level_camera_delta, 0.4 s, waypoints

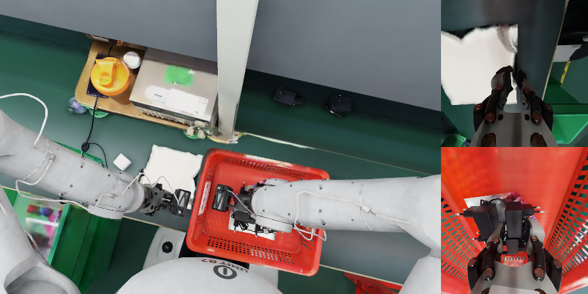R 92 861 -3, -14 99 4, 23 -1 97, 39. L -172 885 -6, 31 95 -8, -24 0 -97, 9. Camera 897, 0 98 18, 100 0 0

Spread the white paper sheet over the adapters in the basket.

R502485500500499499499 L500500500501499499491
